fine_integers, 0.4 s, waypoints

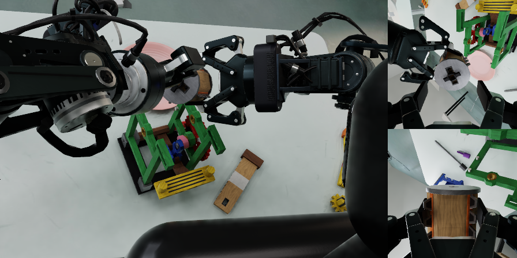R 377 -11 276, 36 64 -67, -86 -4 -50, 63. L 338 41 335, 45 -58 -68, -15 70 -69, 78. Camera 3 203 857, 42 -30 -85, -15 -95 27
37710,-1108,27570,-18174,14334,1594,6298,33834,4119,33515,-4367,25463,-9914,7776

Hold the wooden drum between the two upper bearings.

37741,-1113,27597,-18262,14281,1473,4486,33648,4408,34026,-4269,25407,-9964,7840
